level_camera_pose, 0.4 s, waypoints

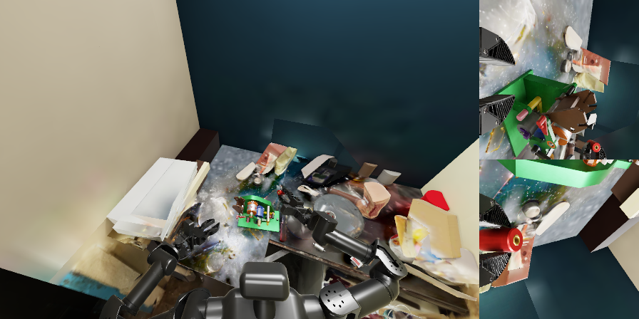R 254 962 668, -37 30 88, 37 -82 44, 30. L -147 1046 512, 64 32 70, 77 -22 -60, 37. Camera 1192, 0 71 70, 100 0 0
R563741417463530588537418544030 L463762378564532570577478440037

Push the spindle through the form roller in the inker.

R549734411449545573494413549000
